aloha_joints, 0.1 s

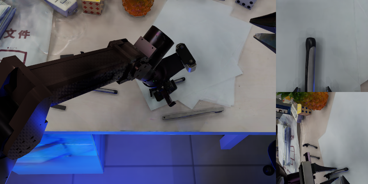R joints -22 101 83 -48 -61 9, 411 -304 194, 48 74 -47, -2 -53 -85, 54. L joints -45 131 99 -26 11 19, 362 -119 14, 20 -50 -84, -93 -38 0, 23. Camera -1 -1 697, 44 -5 -89, -1 -100 5
[-0.790, 2.278, 1.728, -0.457, 0.190, 0.338, 0.26, -0.389, 1.757, 1.449, -0.844, -1.060, 0.163, 0.62]

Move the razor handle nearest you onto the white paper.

[-0.780, 2.215, 1.722, -0.524, 0.200, 0.358, 0.27, -0.389, 1.757, 1.449, -0.844, -1.060, 0.163, 0.62]
